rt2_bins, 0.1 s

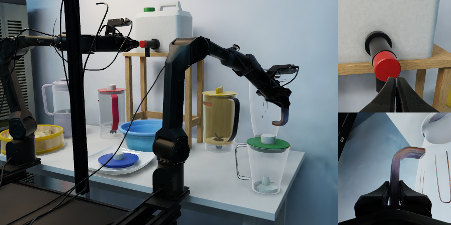R 427 -523 225, 59 -49 -64, 57 81 -9, 16. L 311 16 437, 97 -23 0, -23 -97 0, 0. Camera -817 -725 421, 87 46 -18, 47 -88 -1

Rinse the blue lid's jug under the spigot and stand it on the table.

0 129 128 123 128 128 130 255 128 128 128 128 128 128 255
